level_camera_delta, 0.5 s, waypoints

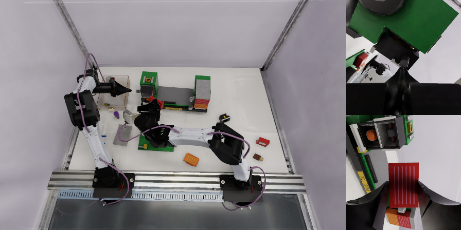R -96 759 492, -22 23 95, 14 -95 26, 46. L -244 813 627, 89 35 29, 14 -82 56, 0. Camera 956, 0 87 50, 100 1 0

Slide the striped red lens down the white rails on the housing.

R501511483503501495454 L500500500500499500500
